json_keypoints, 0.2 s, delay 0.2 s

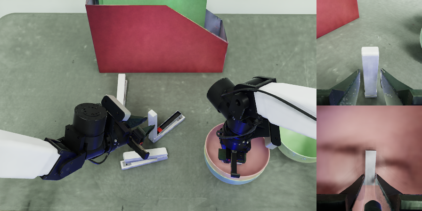R 244 -164 38, 1 0 -100, -99 14 -1, 12. L 307 31 88, 61 -68 -42, -74 -67 0, 27. Camera -111 -6 691, 62 1 -78, 2 -100 0
{"right": {"points": [243.5, -164.8, 158.3, 260.0, -166.5, 38.4, 228.8, -162.3, 38.2]}, "left": {"points": [234.2, 112.4, 138.1, 289.5, 15.7, 87.7, 324.3, 46.8, 87.8]}}

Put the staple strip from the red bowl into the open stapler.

{"right": {"points": [243.0, -165.6, 198.9, 253.4, -165.4, 78.9, 233.6, -162.8, 78.9]}, "left": {"points": [234.0, 112.7, 138.0, 289.8, 16.3, 87.8, 323.7, 46.6, 87.8]}}
